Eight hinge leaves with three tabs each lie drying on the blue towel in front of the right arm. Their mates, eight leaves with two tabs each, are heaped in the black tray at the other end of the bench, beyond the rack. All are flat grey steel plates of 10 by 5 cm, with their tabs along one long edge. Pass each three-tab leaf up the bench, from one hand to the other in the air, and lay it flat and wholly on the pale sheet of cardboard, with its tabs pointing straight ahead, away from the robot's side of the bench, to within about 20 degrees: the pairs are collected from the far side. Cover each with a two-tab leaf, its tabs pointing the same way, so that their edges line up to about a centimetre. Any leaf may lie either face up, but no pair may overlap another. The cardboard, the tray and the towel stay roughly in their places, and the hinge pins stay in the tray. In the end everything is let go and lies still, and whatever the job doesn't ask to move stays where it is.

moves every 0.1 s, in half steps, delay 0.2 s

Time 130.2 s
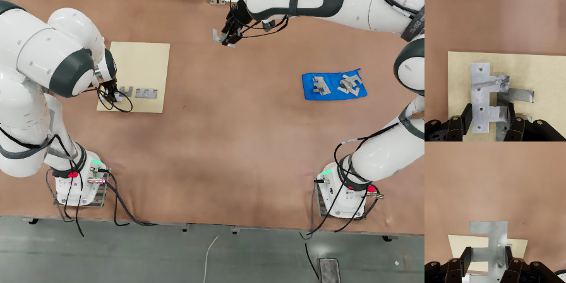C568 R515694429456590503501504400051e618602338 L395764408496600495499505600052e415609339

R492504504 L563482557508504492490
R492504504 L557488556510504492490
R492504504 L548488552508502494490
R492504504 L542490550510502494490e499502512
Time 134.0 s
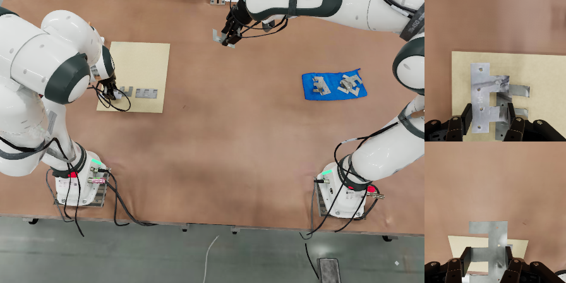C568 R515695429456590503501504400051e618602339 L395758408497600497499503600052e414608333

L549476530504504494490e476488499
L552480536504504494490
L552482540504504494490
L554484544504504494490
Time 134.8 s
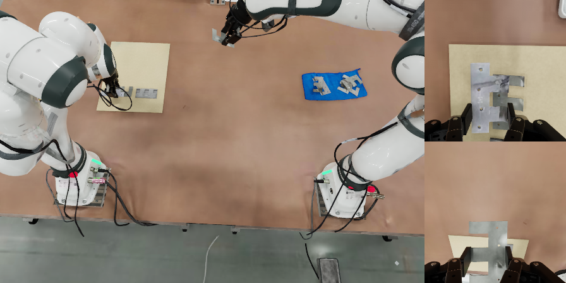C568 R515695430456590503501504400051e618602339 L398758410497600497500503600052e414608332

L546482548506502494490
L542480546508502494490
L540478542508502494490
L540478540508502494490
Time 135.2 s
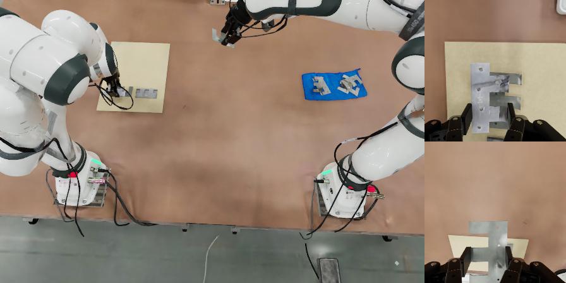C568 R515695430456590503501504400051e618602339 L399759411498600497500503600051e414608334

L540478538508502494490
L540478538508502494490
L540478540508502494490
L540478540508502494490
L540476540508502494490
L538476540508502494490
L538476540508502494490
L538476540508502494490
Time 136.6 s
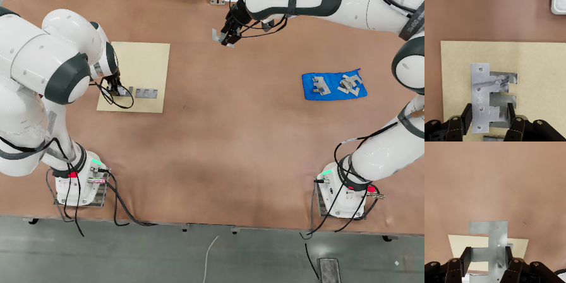C568 R515695430456590503501504400051e618602339 L399759412497600498500502600051e415608334

L508500496e500500496
L508500496e500500494
L508498498500502498490e498498494
L510492502502502498490e494496492
L514482507504502498490e489492486
L519470515506502498490e481486479
L523458523508504496490e473482473
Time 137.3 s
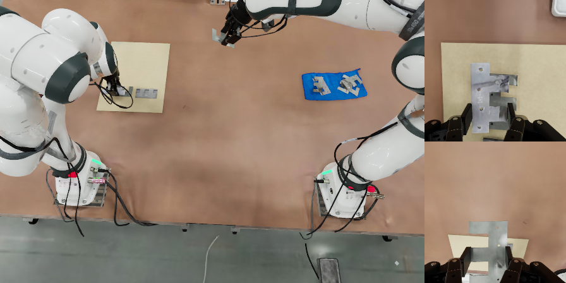C568 R515695430456590503501504400051e618602339 L399758413497600498500502600051e414608334

L529450525510504496490e461476470
L533446527510504494490e451472470
L539442524510502492490e439468473
L541442522510502490490e427464477
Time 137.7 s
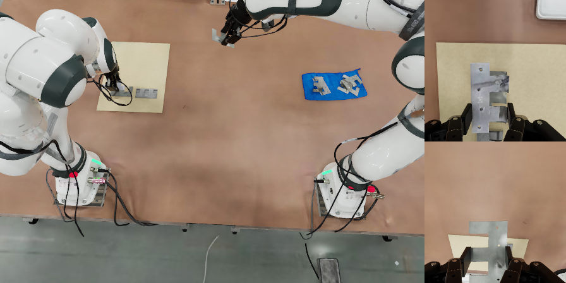C568 R515695430456590503501504400051e618602339 L400752417497600503501497600051e412606330

L541446518507502488490e417464484
L541452514505502488490e412464492
L538462508505502486490e408466502
L536472504503502486490e408470510
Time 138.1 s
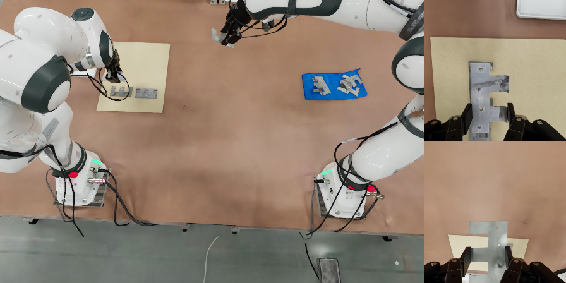C568 R515695430456590503501504400051e618602339 L405741422501600510502490600051e403602325

L532484499499502488490e409474518
L526498493498502490490e413478528
L522508491496500492490e420482536
L517520487494500492490e426488543
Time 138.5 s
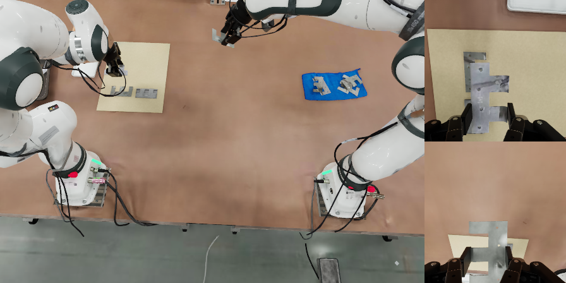C568 R515695430456590503501504400051e618602339 L408736424505599511502489599051e394599324

L513528485492500494490e434492549
L509536484492500498490e444496553
L505544482492500500490e452498556
L501550478490500502490e462502556
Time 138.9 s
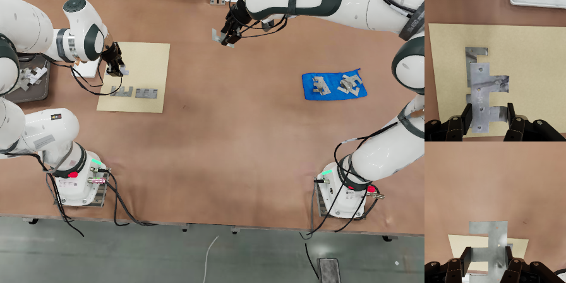C568 R515695430456590503501504400051e618602339 L409737423508599509501491600051e384597328

L497552476490500504490e472504555
L493552476490500506490e480506553
L489552478492502508490e488506549
L487550481494502508490e494508544
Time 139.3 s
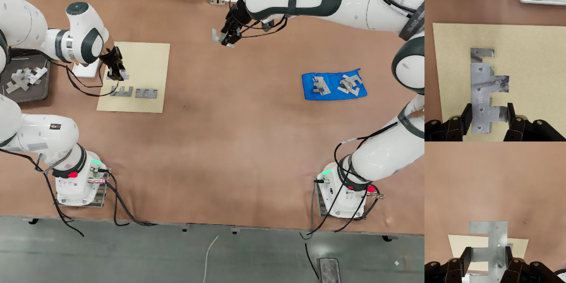C568 R515695430456590503501504400051e618602339 L408742420507600504500496600051e379597334

L485546481494502510490e498508540
L485542483494502510490e502506536
L487536485496500508490e503506530
L491530488498500506490e503506526
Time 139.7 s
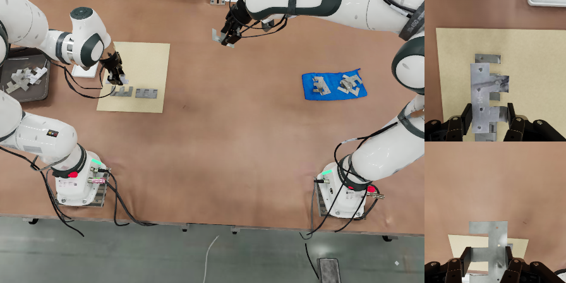C568 R515695430456590503501504400051e618602339 L405747418503600501501499600051e378598339

L494524490e503504520
L496520490e503504516
L498516492
L500514492
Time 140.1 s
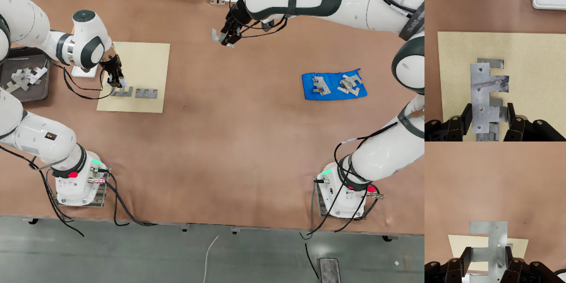C568 R515695430456590503501504400051e618602339 L404750417502600500500500600051e378598341

L500514492
L498514492
L498514492
L498514492
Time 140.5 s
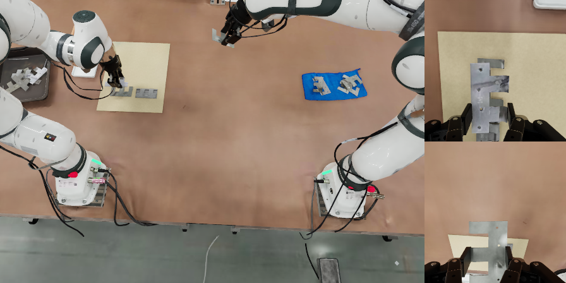C568 R515695430456590503501504400051e618602339 L404750417502600500500500600051e378598341

L498512494
L498512494
L500512494
L500510494
L500510496
L500508496
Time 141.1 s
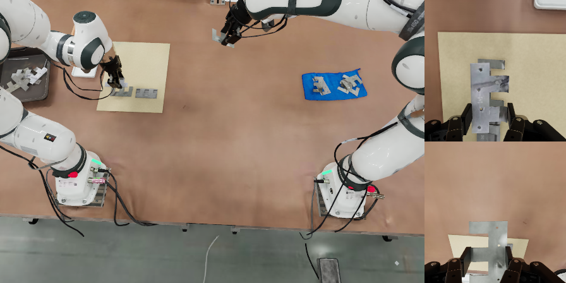C568 R515695430456590503501504400051e618602339 L404750417501600500500500600051e378598342

L498508496
L498508496
L498508496
L500508496
L500508496
L500508496
L500508496
L500506498
L500506498
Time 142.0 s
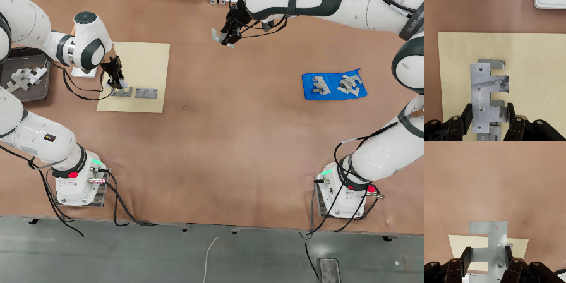C568 R515695430456590503501504400051e618602339 L404751417501600500501500600051e378599342

L500506498
L500506498
L500506498
L500504498
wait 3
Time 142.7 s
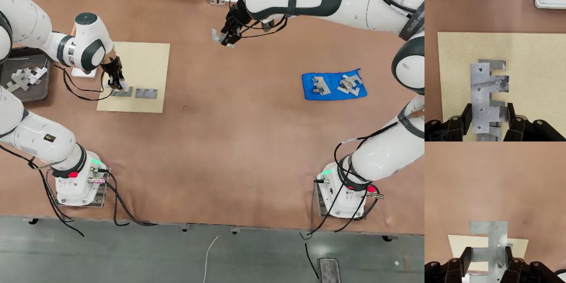C568 R515695430456590503501504400051e618602339 L404751416500600500501500600052e378599343

hold
L498520500
L500540500500502502490
L500540498
L500548498
L500546500
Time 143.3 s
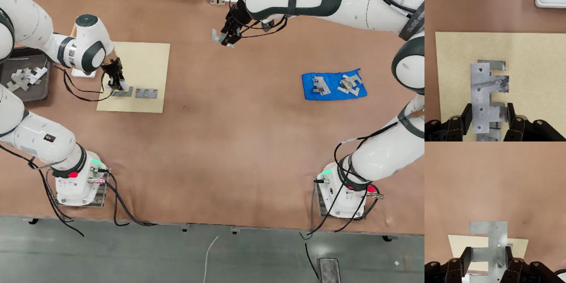C568 R515695430456590503501504400051e618602339 L404754416500600501501499600052e379599345

L500542502
L500530504
L500524506
L502520508
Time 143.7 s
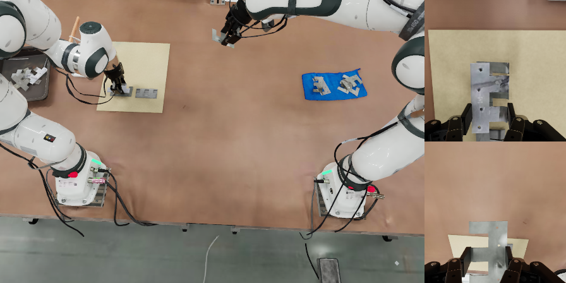C568 R515695430456590503501504400051e618602339 L404761415500600500502500600052e382601351

L502518510
L502516510
L502516510
L504518510
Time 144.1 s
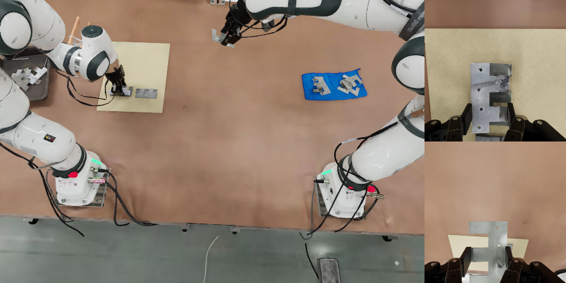C568 R515695430456590503501504400051e618602339 L403764415499600500502500600052e383603354

L505516512
L505514512
L505510512
L505506512
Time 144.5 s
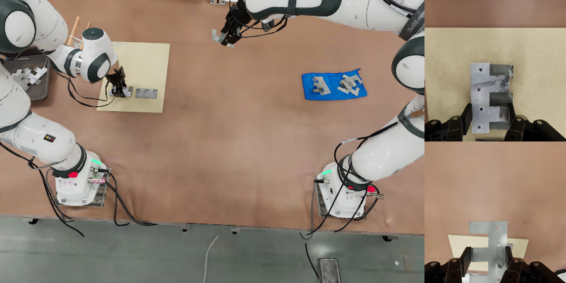C568 R515695430456590503501504400051e618602339 L403766415499600500502500600052e384604356

L505504512
L504502510
L504504508
L502504506
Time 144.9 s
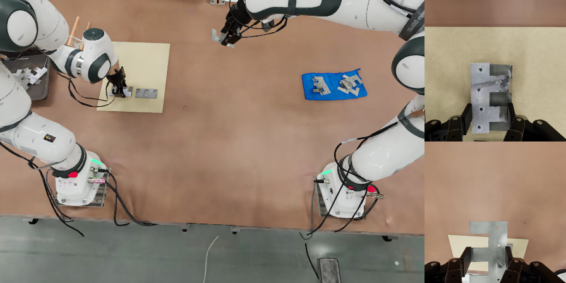C568 R515695430456590503501504400051e618602339 L403766415499600501502499600052e384604357

L502504506
L502504506
L502504506
L502504506
L502504506
L502504504
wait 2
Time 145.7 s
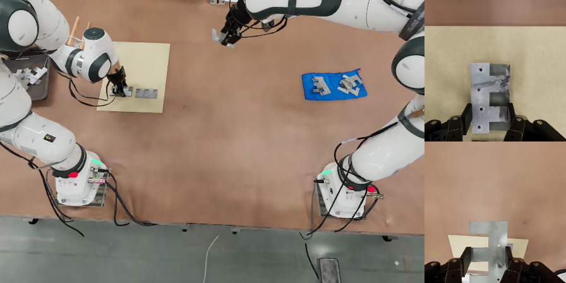C568 R515695430456590503501504400051e618602339 L404766416499600501502499600052e384604357

hold
hold
hold
hold
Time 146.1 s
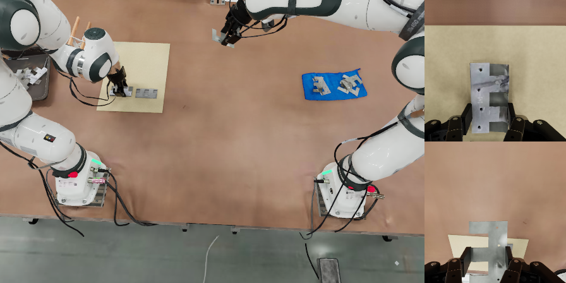C568 R515695430456590503501504400051e618602339 L404767416499600501502499600052e385605358

hold
hold
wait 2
L498498498
L498498498498502500525
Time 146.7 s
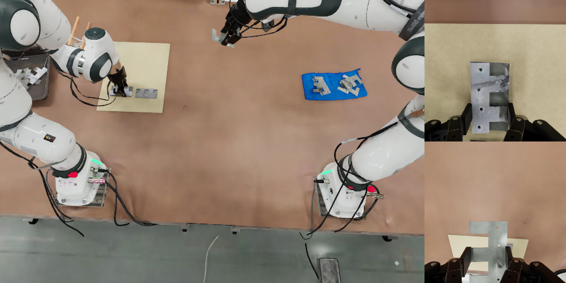C568 R515695430456590503501504400051e618602339 L404767416500600500501500600052e385605358

L498496500498502500525
L500496500500500500525
L500496500500500500517
hold
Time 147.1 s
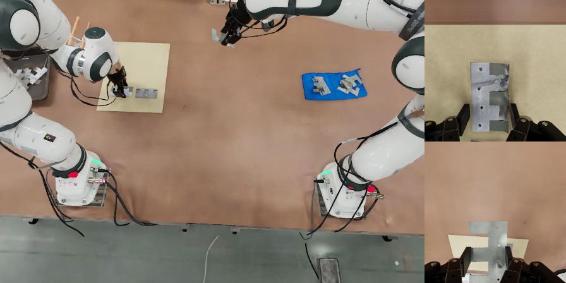C568 R515695430456590503501504400051e618602339 L404767416499600499502501600073e385605358

hold
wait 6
R484510501 L500476500
R470524503498502502490 L500456500
R448540508 L506428502502500498500
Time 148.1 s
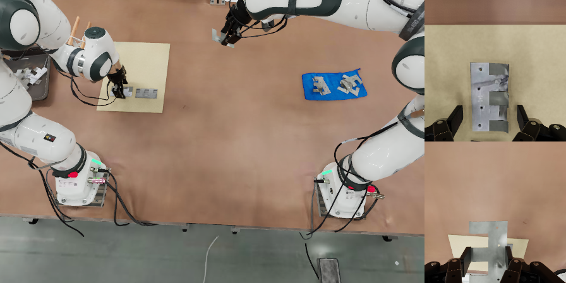C568 R515695429456590503501504400051e617602339 L404767416499600499502501600077e384604357

R431558513 L510404502502500494500
R437554517494504502490 L510416500
R429560521494506502490 L524416501502502494500
R423562527494506502490 L536422504502502494500
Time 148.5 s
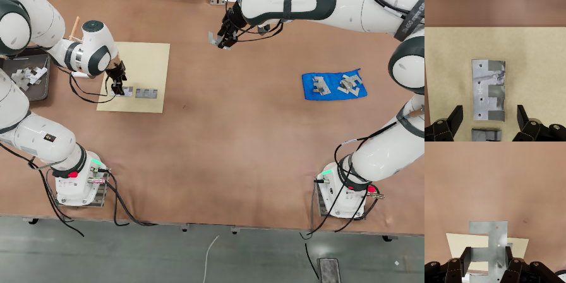C568 R509701428455589503502504400051e614604342 L405756418501600499502501600077e381601349

R425556527494506504490 L540432504502500494500
R423564525494506504490 L552434510502500494500
R423572525494506502490 L563436515502500494500
R429568523494506502490 L561442515502500494500
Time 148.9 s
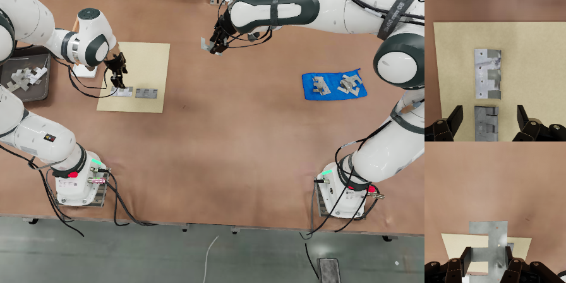C568 R502707429454589503501503400051e610608347 L410747419504600499502501600077e379599342

R429570523494506502490 L569444517502500494500
R433572523494506502490 L573446519500498494500
R441564521494504502490 L567452517500498494500
R443564521496504502490 L571450521500496494500
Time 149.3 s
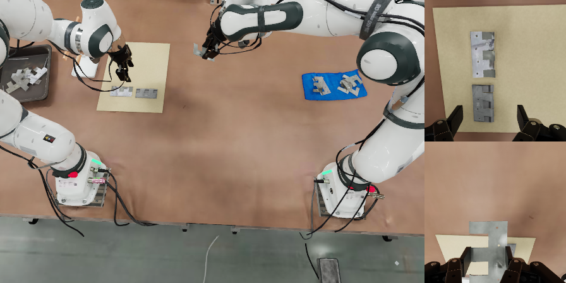C568 R495717430453588502499502400051e605613352 L420739422507600499504500600077e379598339

R445564520 L573450523500496494500
R449556518 L567456521500496494500
R453556516 L571454523500496494500
R455554516 L573456525500496494500
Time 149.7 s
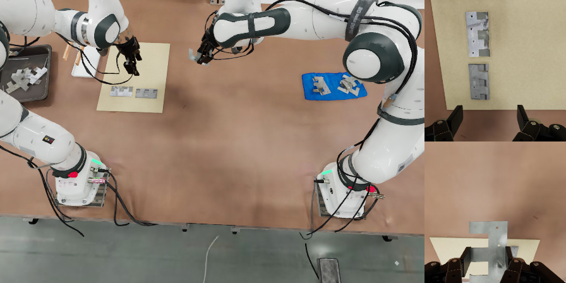C568 R490725430453588501499501400051e600618356 L430732425511599499505500600077e380598338

R459548516 L567462523500496496500
R461546518 L573464525500496496500
R463544518 L577468529500494496500
R465540518 L573476529498494496500
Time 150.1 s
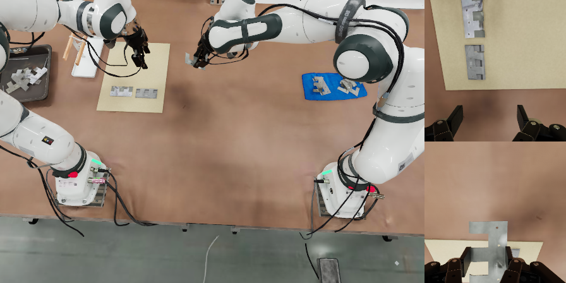C568 R486731430452588501499501400051e597622358 L442723427514599500505499600077e381598338

R471532517 L581488530498494496500
R477524517 L588500532498496496500
R483518517 L581508530498496496500
R485516517 L585524528496496496500
